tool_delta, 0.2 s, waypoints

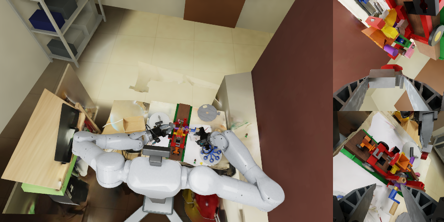R 207 1157 435, -49 80 34, -31 -52 79, 38. L 51 1184 532, 87 14 47, -45 61 65, 52. Camera 1355, 2 88 48, 100 -2 0

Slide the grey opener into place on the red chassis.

R505508499496502503500 L503484503500499497459
